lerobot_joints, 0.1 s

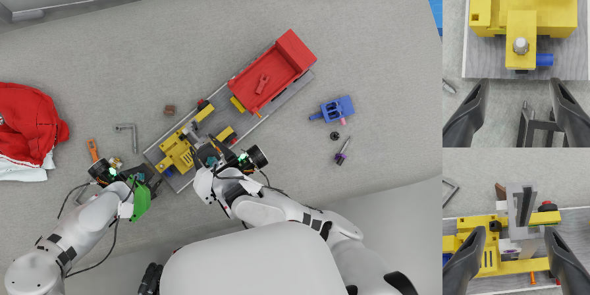R joints -27 -7 47 -16 3 -31 58, 293 16 153, 79 29 -55, 37 -93 5, 39. L joints -67 54 -104 0 -59 -6 6, 264 132 61, 34 -57 -75, -88 -48 -3, 41. Camera 204 9 1023, 9 -3 -100, -22 -97 1
{"right_j1.pos": -26.5, "right_j2.pos": -7.1, "right_j3.pos": 47.2, "right_j4.pos": -15.5, "right_j5.pos": 2.7, "right_j6.pos": -30.8, "right_j7.pos": 57.9, "right_grip.pos": 96, "left_j1.pos": -66.7, "left_j2.pos": 54.1, "left_j3.pos": -104.3, "left_j4.pos": 0.1, "left_j5.pos": -58.7, "left_j6.pos": -6.1, "left_j7.pos": 6.1, "left_grip.pos": 98}

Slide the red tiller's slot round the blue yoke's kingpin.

{"right_j1.pos": -33.4, "right_j2.pos": -5.3, "right_j3.pos": 37.5, "right_j4.pos": -4.0, "right_j5.pos": 2.7, "right_j6.pos": -30.4, "right_j7.pos": 64.0, "right_grip.pos": 98, "left_j1.pos": -66.7, "left_j2.pos": 54.1, "left_j3.pos": -104.3, "left_j4.pos": 0.1, "left_j5.pos": -58.7, "left_j6.pos": -6.1, "left_j7.pos": 6.1, "left_grip.pos": 100}
